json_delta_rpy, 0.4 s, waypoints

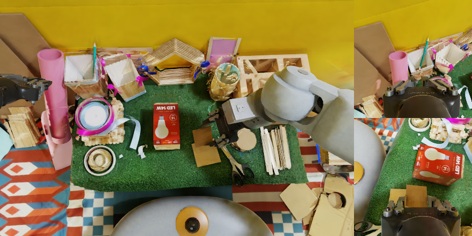R 436 -44 70, -9 43 -90, 97 24 1, 49. L 541 333 230, 49 -9 -87, -28 -96 -5, 16. Camera 308 41 776, 25 -1 -97, -3 -100 0

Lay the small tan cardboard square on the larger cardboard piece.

{"right": {"position": {"x": -44.7, "y": -15.4, "z": -49.3}, "rotation": {"roll": 0.6, "pitch": 1.3, "yaw": -20.0}, "grip": 0.06}, "left": {"position": {"x": 0.0, "y": 0.1, "z": 0.0}, "grip": 0.16}}
